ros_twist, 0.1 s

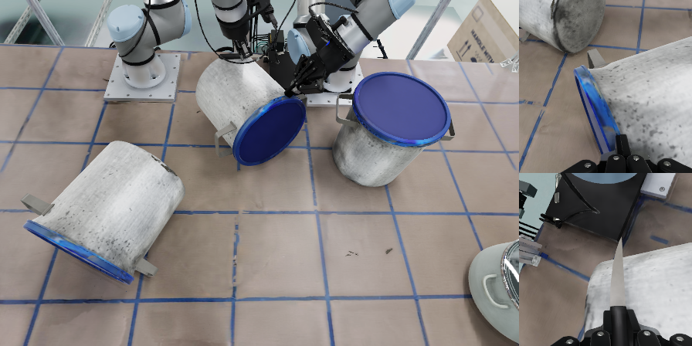R 158 4 249, -34 15 -93, 88 41 -25, 17. L 320 128 261, 15 -64 -75, -98 -18 -5, 0. Camera 867 4 795, -49 6 -87, 2 100 6

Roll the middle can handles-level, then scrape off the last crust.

right_twist: {linear: {x: 0.013, y: -0.045, z: 0.055}, angular: {x: 0.01, y: -0.09, z: 0.06}}
right_gripper: {position: 0.000}
left_twist: {linear: {x: 0.000, y: 0.000, z: 0.000}, angular: {x: 0.00, y: 0.00, z: 0.00}}
left_gripper: {position: 0.000}
